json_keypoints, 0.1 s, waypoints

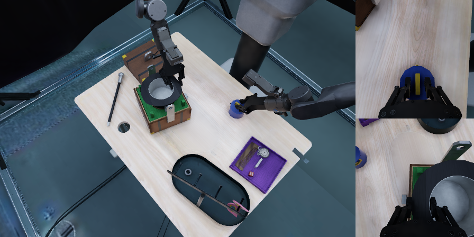R 397 -44 150, 16 55 -82, 96 -29 -1, 31. L 233 149 62, 10 -63 -77, -99 -15 0, 25. Camera 731 332 879, -30 -33 -90, -74 67 0
{"right": {"points": [378.5, -110.7, 247.8, 373.2, -37.0, 150.0, 421.7, -51.9, 149.3]}, "left": {"points": [221.2, 224.6, 154.5, 210.6, 145.1, 62.5, 255.3, 152.0, 62.5]}}

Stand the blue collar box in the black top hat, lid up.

{"right": {"points": [377.0, -111.3, 230.4, 386.8, -42.4, 132.1, 406.2, -48.6, 131.8]}, "left": {"points": [220.1, 224.2, 147.1, 209.3, 144.6, 54.9, 255.1, 151.8, 55.0]}}
